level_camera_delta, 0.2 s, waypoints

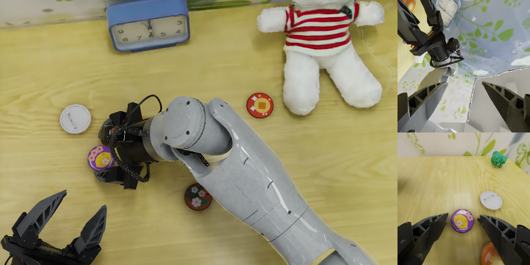R -172 1023 266, -71 70 2, 2 0 100, 65. L -172 857 144, 58 -37 73, -65 -75 14, 69. Camera 1047, 0 96 29, 100 0 0

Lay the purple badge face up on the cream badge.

R500514498500500499501 L500500501500500501499
